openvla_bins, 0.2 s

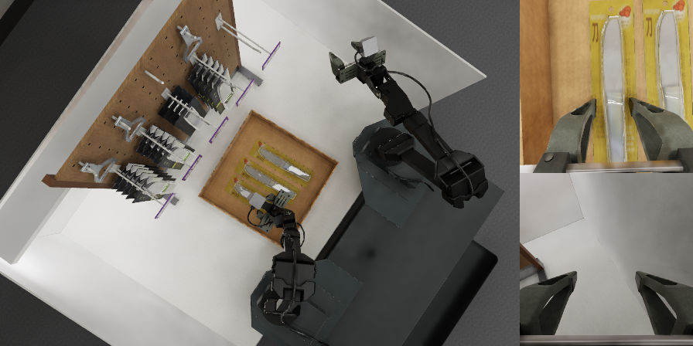R 247 -362 1184, -41 -69 60, 89 -44 11, 68. L 14 114 1408, -36 -16 92, 53 -84 6, 42. Camera 1436, 0 -5 -100

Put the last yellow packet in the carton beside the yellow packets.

128 128 128 128 128 128 255 128 128 105 128 128 128 159
